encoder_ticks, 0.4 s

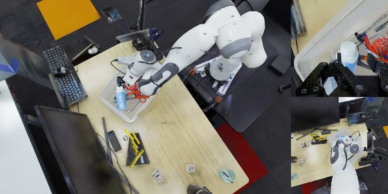R joints -12 26 -12 -126 48 175 -134, 560 -315 123, 39 -20 -90, -81 38 -44, 56. Camera 719 84 1252, -18 -22 -96, -77 64 0
1914,2341,1913,618,2592,4041,521,56

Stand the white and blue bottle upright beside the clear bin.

1881,2403,1949,673,2612,4066,501,56
